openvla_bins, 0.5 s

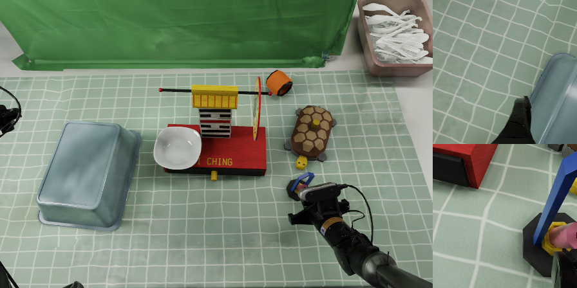R 229 135 820, -17 -34 93, 97 -24 9, 13. L -470 -44 687, -22 -10 97, 92 -36 17, 49. Camera 848, -2 -45 -89

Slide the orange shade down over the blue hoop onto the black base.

128 127 128 129 129 128 7 128 128 128 128 128 128 127
